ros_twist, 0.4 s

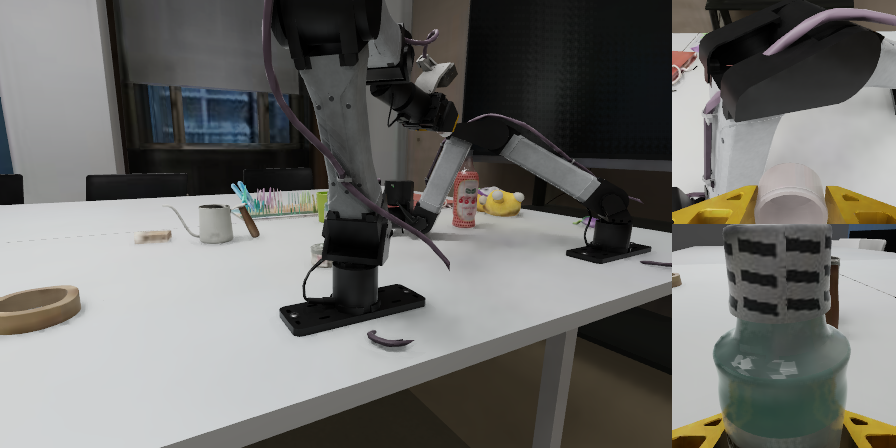R 385 158 43, 19 98 1, 98 -19 2, 39. L 184 4 265, 19 -92 -35, -98 -17 -8, 28. Camera -404 538 219, 88 -43 -21, -44 -90 0

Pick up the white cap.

right_twist: {linear: {x: 0.001, y: -0.001, z: 0.000}, angular: {x: 0.00, y: 0.00, z: 0.00}}
right_gripper: {position: 0.029}
left_twist: {linear: {x: -0.058, y: 0.013, z: 0.090}, angular: {x: -0.39, y: 0.19, z: -0.09}}
left_gripper: {position: 0.017}
